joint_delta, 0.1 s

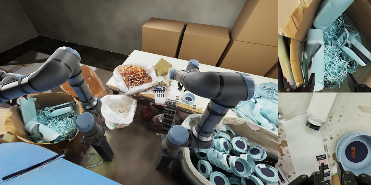R joints -86 -98 -116 -56 90 26, 493 -405 96, 0 0 -100, -39 -92 0, 27. L joints 6 -93 -107 -60 86 21, 90 854 202, 5 17 -98, 97 -26 1, 62. Camera -351 -112 952, 66 10 -74, 15 -99 0

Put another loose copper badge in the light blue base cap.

R611479538483500685501 L500500500500500500499
